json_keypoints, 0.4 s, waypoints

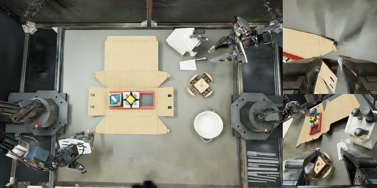R 237 -255 140, -22 86 -46, 90 -1 -44, 45. L -84 250 54, 37 -31 -87, -2 94 -35, 27. Camera 4 4 860, 10 3 -99, 2 -100 -3
{"right": {"points": [263.0, -357.9, 195.2, 208.1, -254.2, 154.2, 266.3, -254.8, 125.9]}, "left": {"points": [-128.5, 287.7, 158.5, -84.8, 272.1, 45.3, -83.7, 227.8, 61.7]}}

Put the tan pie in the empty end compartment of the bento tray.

{"right": {"points": [202.1, -340.5, 234.8, 155.4, -243.2, 167.1, 230.8, -266.7, 135.1]}, "left": {"points": [-128.3, 287.8, 158.6, -84.6, 272.7, 45.3, -83.6, 227.6, 61.9]}}
